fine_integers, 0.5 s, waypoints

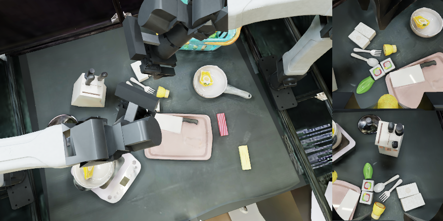R 134 -61 156, 6 60 -80, 99 -11 -1, 57. L -2 39 127, 43 -40 -81, -70 -72 -1, 32. Camera -116 -4 723, 21 -8 -97, -34 -94 0
13387,-6104,15618,-19635,-17435,-6484,5660,-176,3948,12714,25893,-10576,8470,3175

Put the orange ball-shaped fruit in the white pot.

7915,1742,7498,-18414,-17823,-6871,5656,-4365,16666,13535,25789,-11745,7022,2062
